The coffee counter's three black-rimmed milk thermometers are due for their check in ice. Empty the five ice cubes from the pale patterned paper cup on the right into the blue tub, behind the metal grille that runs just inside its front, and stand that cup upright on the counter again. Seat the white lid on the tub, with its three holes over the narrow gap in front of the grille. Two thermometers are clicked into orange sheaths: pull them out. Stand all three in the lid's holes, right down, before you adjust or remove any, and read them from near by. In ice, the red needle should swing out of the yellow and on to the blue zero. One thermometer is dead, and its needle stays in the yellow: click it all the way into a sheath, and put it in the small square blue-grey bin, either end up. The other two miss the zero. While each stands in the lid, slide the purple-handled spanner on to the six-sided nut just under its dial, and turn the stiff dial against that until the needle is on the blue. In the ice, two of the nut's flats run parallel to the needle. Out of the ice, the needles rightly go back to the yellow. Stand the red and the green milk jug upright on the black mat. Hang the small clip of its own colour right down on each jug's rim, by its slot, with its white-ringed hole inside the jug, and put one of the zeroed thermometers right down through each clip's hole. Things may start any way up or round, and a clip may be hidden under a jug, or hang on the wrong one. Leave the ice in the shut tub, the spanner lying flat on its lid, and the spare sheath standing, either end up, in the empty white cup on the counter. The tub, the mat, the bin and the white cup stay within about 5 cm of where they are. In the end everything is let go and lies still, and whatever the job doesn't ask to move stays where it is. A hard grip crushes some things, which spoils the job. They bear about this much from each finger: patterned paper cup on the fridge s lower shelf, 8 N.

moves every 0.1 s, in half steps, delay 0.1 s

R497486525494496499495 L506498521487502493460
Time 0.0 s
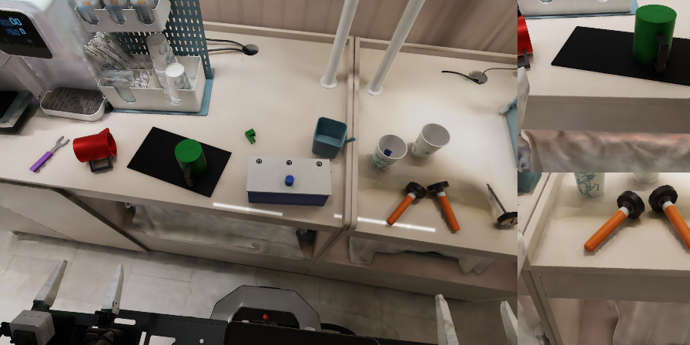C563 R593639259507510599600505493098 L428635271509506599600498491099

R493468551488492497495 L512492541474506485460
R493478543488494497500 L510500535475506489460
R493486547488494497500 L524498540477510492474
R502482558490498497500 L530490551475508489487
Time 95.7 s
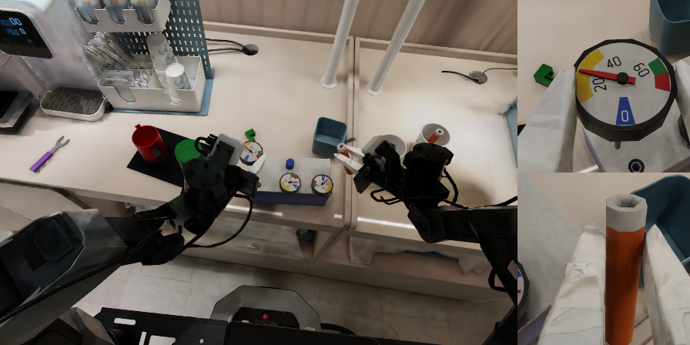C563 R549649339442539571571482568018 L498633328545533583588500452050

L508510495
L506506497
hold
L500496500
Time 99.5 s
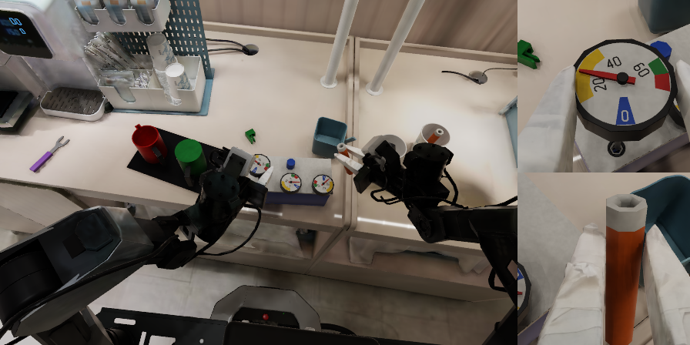C563 R548649339442539571571482568018 L502641325545537581588498452050

L500520498
L500526500
L500500500500500500490
L500500500
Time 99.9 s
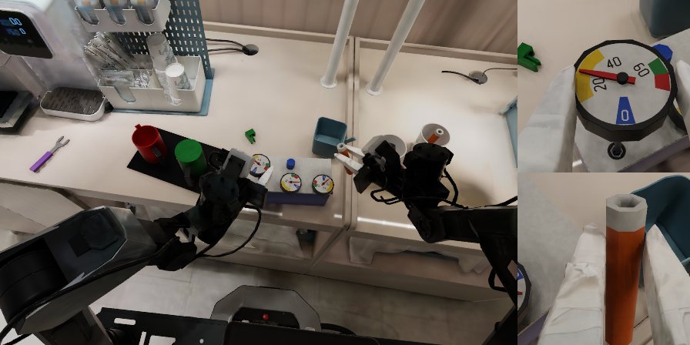C563 R548649339442539571571482568018 L502641326545535582588498453050

hold
hold
hold
L500488500
L500474500502500498490
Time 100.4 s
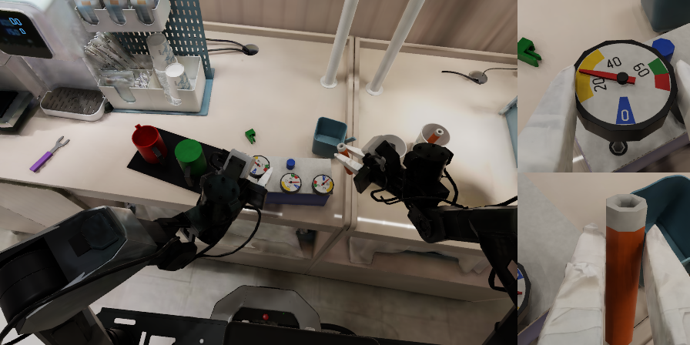C563 R548649339442539571571482568018 L502642325544537581588499453050

L498464502
L498464504502500498490
L493468507500502502490
L489472509
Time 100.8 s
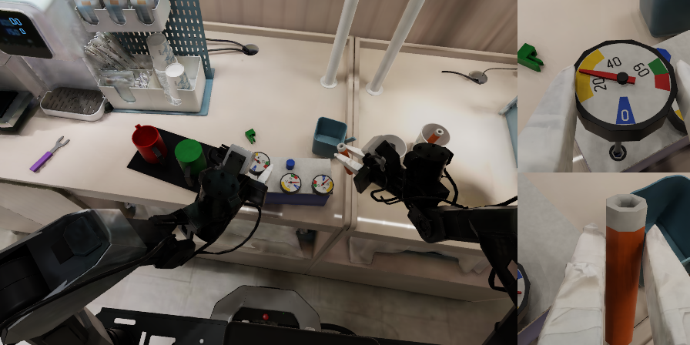C563 R548649339442539571571482568018 L502638325545538580587499451050

L485484510
L487498507500498502490
L490504505
L494500505
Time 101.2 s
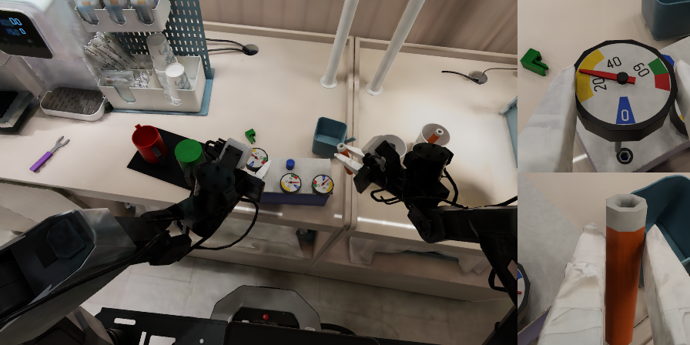C563 R548649339442539571571482568018 L500636326545539581588500452050

L496498502
L496498502
L496498502
L496498502
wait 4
L504502498
L508504495502500500490
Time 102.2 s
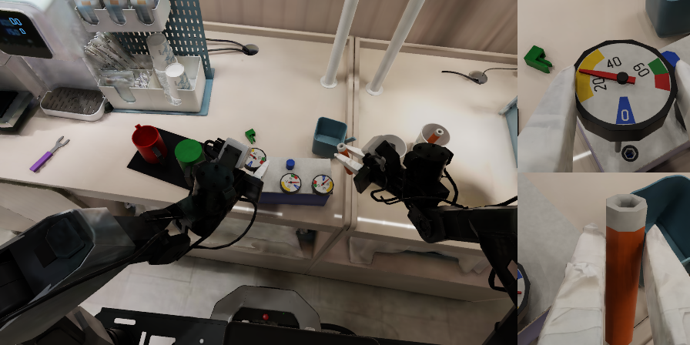C563 R548649339442539571571482568018 L500636327545538581588500452050

L511510493504502500490
L513516491
L511520491
L511520493500500500490
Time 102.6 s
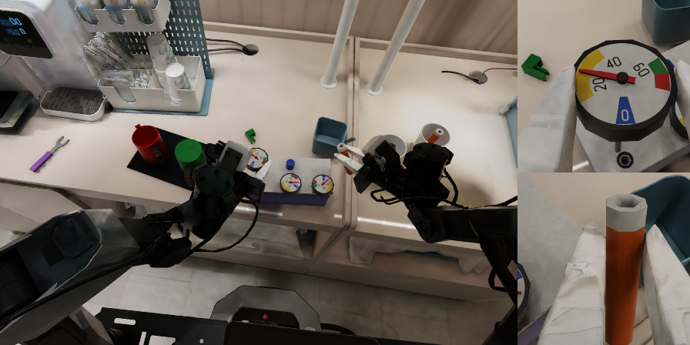C563 R548649339442539571571482568018 L501637326545536582587500451050

L510512495
L506512495
L504514498
L502518498
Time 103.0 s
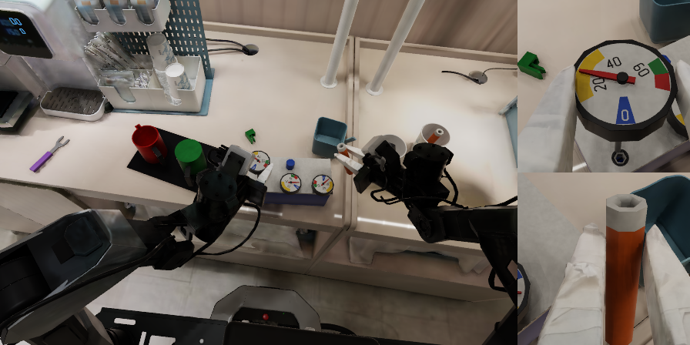C563 R548649339442539571571482568018 L502637326546534582587500452050

L502522498
L498518498
L494514499
L500510496
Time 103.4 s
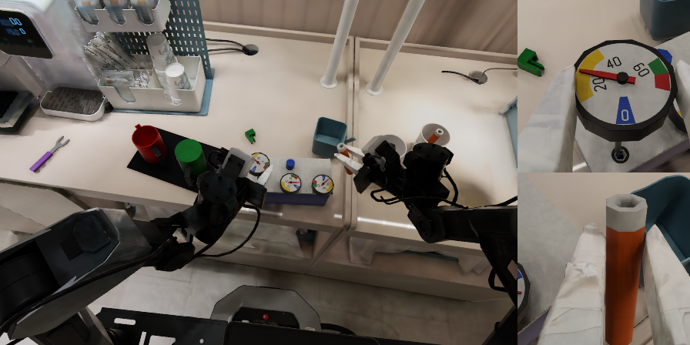C563 R548649339442539571571482568018 L502639325546534582587500451050

L503510494
L510508495
L514508499
L512510503
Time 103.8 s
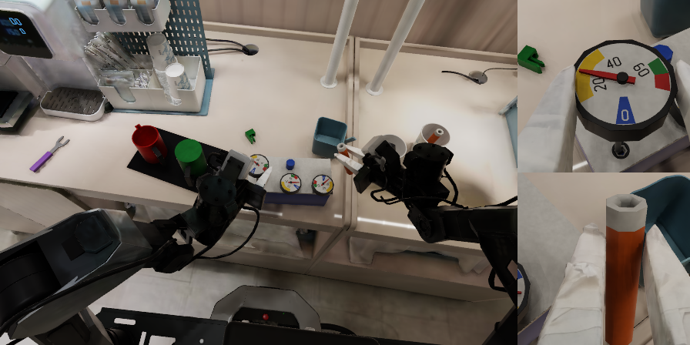C563 R548649339442539571571482568018 L502640325545535582587500452050

L509510507
L503510508
L497510506
L492510503
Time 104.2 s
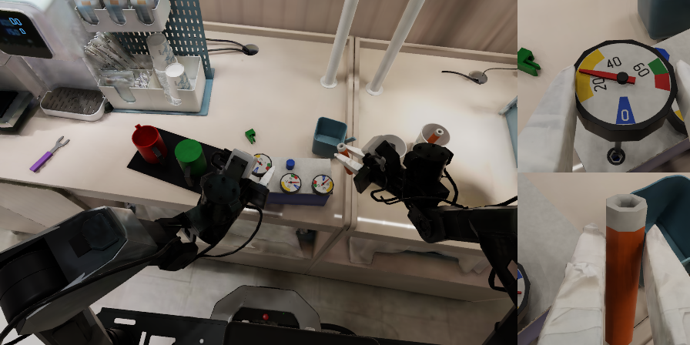C563 R548649339442539571571482568018 L503640326546535582587500451050

L490508499
L498512496
L501518494
L503518494
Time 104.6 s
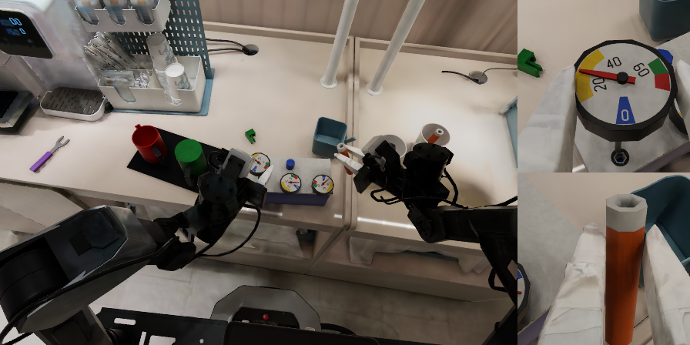C563 R548649339442539571571482568018 L502640326546534582587499451050

L502522496
L504528496
L502530496
L502534496494500505490
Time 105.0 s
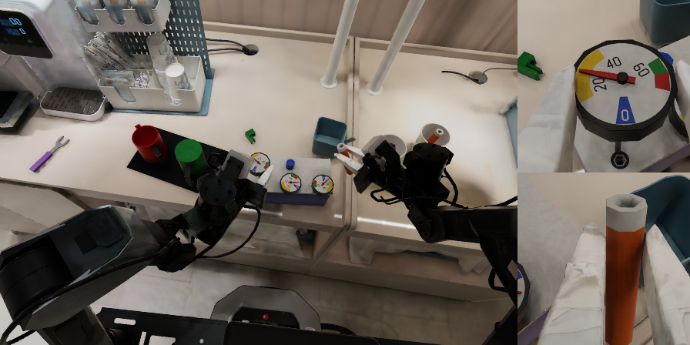C563 R548649339442539571571482568018 L502640326546532583588499452050

L501540494494500505490
L501540494493502507490
L499540494493502509490
L500500500500500500490
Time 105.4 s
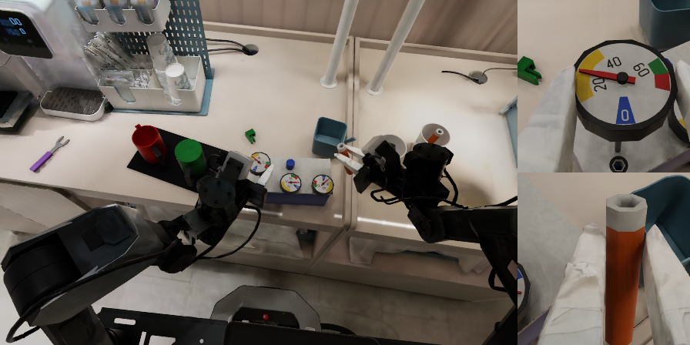C563 R548649339442539571571482568018 L503640326546529584588498452050

hold
L500504498
L502508498
L502496498
L504484498
L500478500
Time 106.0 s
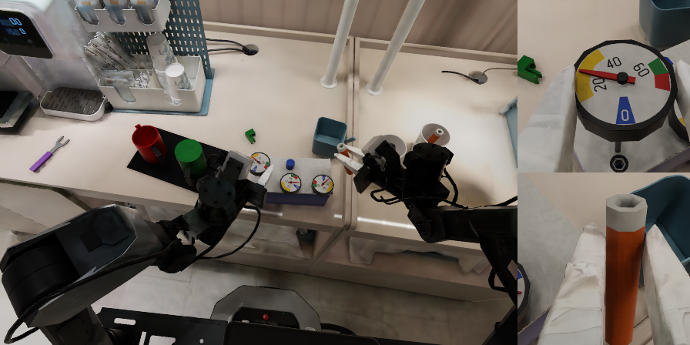C563 R548649339442539571571482568018 L502640326546531583588499452050

L498474502500500500490
L494478501496502504490
L490480501493502507490
L490490503494500505490
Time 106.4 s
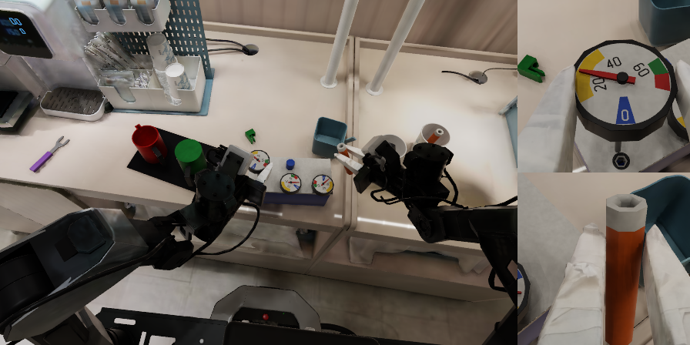C563 R548649339442539571571482568018 L501637326546536581587500451050

L494500503498498502490
L496510500
L500508500
L500506500
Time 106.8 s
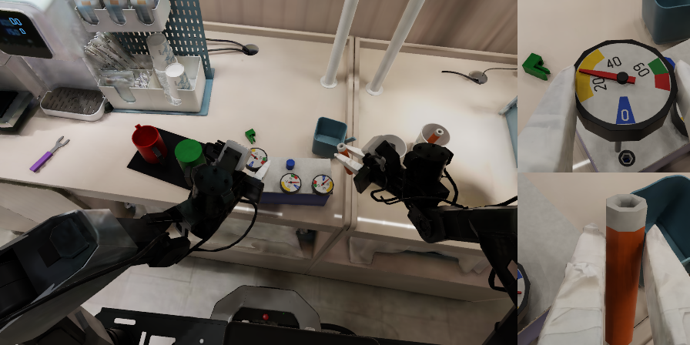C563 R548649339442539571571482568018 L500636326545536582587500451050

L500506500
L500508500
L500508500
L500504500
hold
L504508498
L506512495
L506510495
L507510493
L508510495
